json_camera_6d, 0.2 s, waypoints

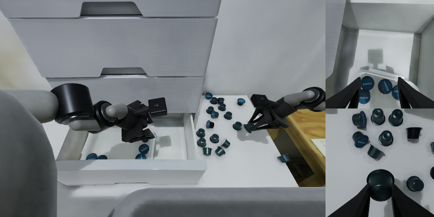R 331 62 589, -52 58 62, 3 -72 69, 26. L -39 64 496, 52 38 77, 15 85 -51, 48. Base. Camera 589, 0 -70 -72
{"right": {"position": [0.331, 0.062, 0.589], "rotation": [-0.852, -0.381, -0.360, 0.029, -0.720, 0.693], "gripper": 0.026}, "left": {"position": [-0.039, 0.064, 0.496], "rotation": [0.843, -0.379, -0.382, 0.149, 0.846, -0.513], "gripper": 0.048}, "base": [0.000, 0.000, 0.000]}

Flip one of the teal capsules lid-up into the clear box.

{"right": {"position": [0.311, 0.062, 0.575], "rotation": [-0.773, -0.456, -0.441, 0.024, -0.716, 0.698], "gripper": 0.024}, "left": {"position": [-0.009, 0.064, 0.482], "rotation": [0.759, -0.452, -0.468, 0.149, 0.821, -0.551], "gripper": 0.052}, "base": [0.000, 0.000, 0.000]}
